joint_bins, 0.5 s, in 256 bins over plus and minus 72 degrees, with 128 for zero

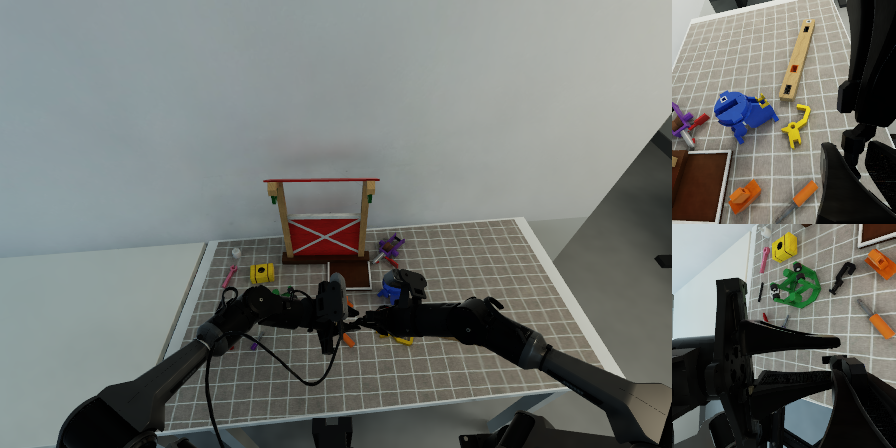R joints 44 68 -48 24 31 29, 218 -46 226, 36 61 -70, 13 -78 -61, 7. L joints -32 81 -56 -56 45 88, 231 -11 205, 11 -78 -62, -99 -1 -16, 23. Camera -101 43 889, 67 -4 -75, -6 -100 0

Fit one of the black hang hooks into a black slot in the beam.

128 128 128 128 128 128 0 139 120 126 133 142 126 59
